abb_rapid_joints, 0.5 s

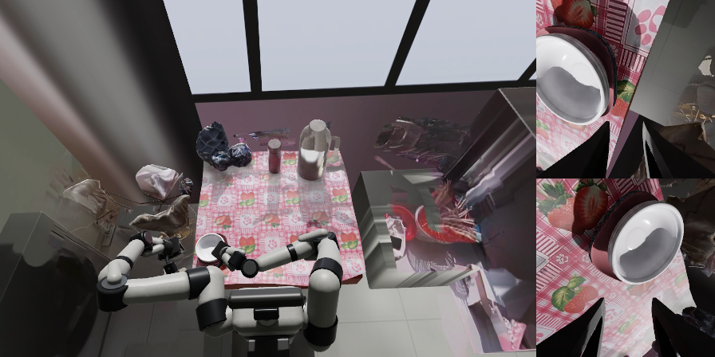R joints -49 10 -94 -122 -62 53 -70, 281 198 165, 39 34 -86, 43 75 50, 39. L joints -1 113 -18 -116 -59 -46 6, 301 388 129, 15 -35 -92, -26 89 -38, 28. Camera -146 -22 1347, 56 1 -83, -1 -100 -3
T_ROB_R: MoveAbsJ [-49.4,9.9,-93.8,-122.2,-62.3,53.5,-69.8], vmax, fine, tool0;
T_ROB_R: g_MoveTo 39.2;
T_ROB_L: MoveAbsJ [-1.5,113.2,-18.3,-115.8,-59.4,-46.2,6.3], vmax, fine, tool0;
T_ROB_L: g_MoveTo 27.8;

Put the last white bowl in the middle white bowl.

Stop;
